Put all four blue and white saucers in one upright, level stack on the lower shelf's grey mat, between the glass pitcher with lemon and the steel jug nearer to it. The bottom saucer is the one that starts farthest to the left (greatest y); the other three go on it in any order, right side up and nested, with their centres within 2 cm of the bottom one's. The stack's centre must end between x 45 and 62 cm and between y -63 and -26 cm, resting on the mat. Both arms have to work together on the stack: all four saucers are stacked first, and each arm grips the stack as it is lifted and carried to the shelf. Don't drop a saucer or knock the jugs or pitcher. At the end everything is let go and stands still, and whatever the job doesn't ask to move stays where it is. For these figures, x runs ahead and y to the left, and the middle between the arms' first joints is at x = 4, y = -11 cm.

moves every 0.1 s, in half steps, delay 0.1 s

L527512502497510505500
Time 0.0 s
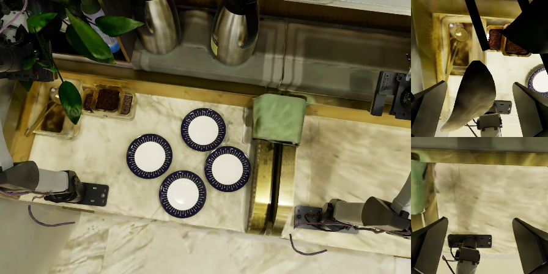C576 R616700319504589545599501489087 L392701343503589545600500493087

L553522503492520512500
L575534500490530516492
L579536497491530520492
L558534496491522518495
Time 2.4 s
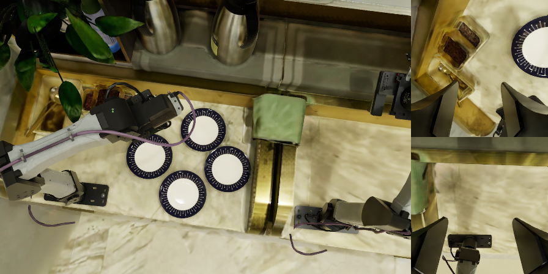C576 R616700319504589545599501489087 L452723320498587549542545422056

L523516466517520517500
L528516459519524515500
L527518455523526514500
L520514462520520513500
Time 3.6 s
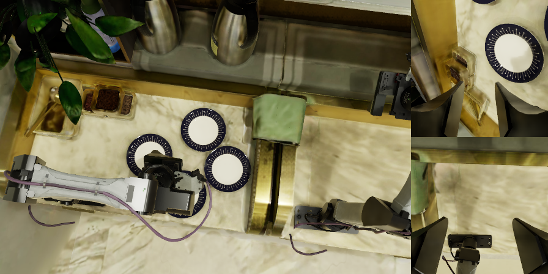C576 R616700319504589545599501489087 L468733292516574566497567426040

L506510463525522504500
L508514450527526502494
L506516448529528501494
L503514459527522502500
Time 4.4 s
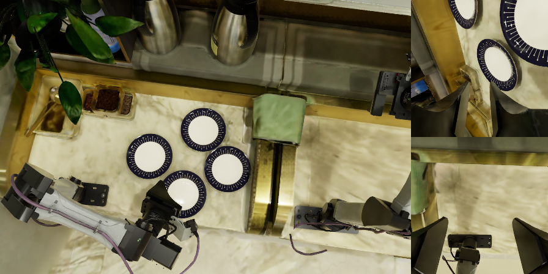C576 R616700319504589545599501489087 L471741272538561569476579443027

L494522452527528491500
L491520461525524494500
L489530457525526492500
L489532461522524488500
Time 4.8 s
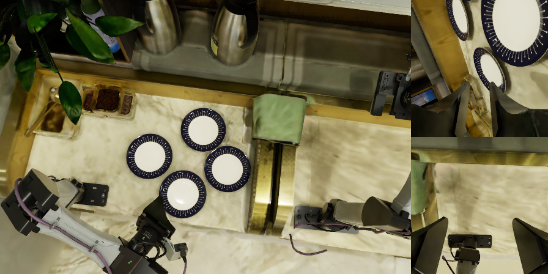C576 R616700319504589545599501489087 L470746262550555567469583454026

L485536462524524488500
L492522475519516491500
L496520490514510489500
L496518501513506492500
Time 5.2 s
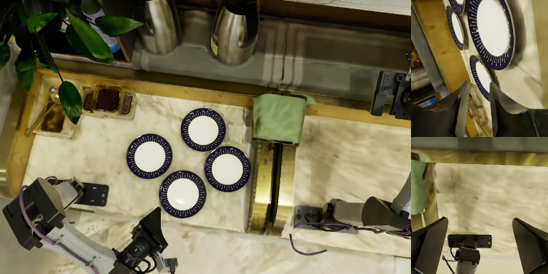C576 R616700319504589545599501489087 L468753255560550563467587463026

L491524506515506493500
L492522501513506496500
L492516503513506496500
L494510503511504494500
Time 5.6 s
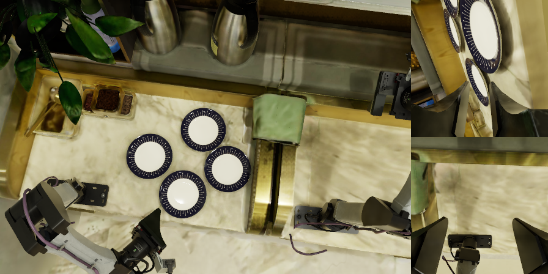C576 R616700319504589545599501489087 L467758255562548562467588465026

L493508505513504496500
L493508507513504496500
L491508508514504498500
L491506508514504498500
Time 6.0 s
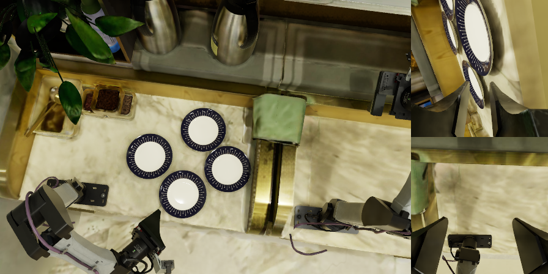C576 R616700319504589545599501489087 L466761254564546561468589466026

L495500507512504498500
L495494509512502498500
L496492511514502498500
L496490511514502498500
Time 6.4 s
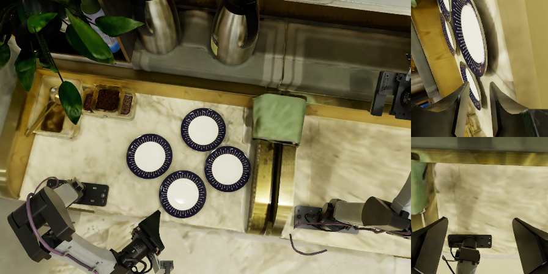C576 R616700319504589545599501489087 L466762254565546560468589466026

L494490513514502500500
L494490513514502500500
L494490513514502500500
L494490513514502500500
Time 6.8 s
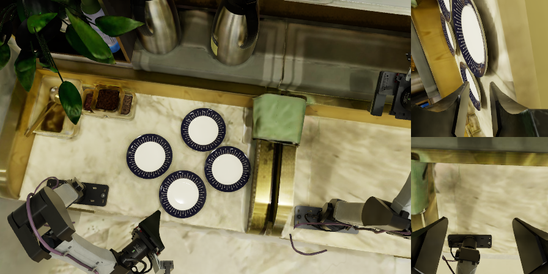C576 R616700319504589545599501489087 L466762254565546560469589466026

L494490513514502500500
L494490513514502502500
L494490513514502502500
L494490513514502502500
L494488513514502502500
L494488513514502502500
L494488513514502502500
L494488513514502502500
L494488513514502502500
